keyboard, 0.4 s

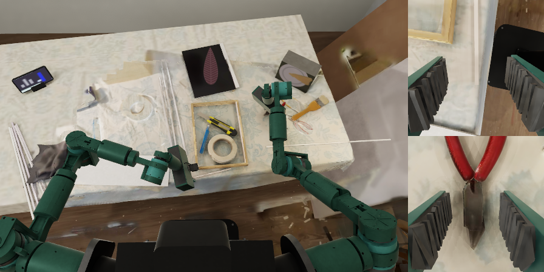R 313 1133 626, 27 93 24, 67 0 -74, 38. L -48 1094 306, 26 96 7, 25 0 -97, 47. Camera 1155, 1 92 40, 100 -1 0

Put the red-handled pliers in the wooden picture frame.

R> f3 x2 L> x1
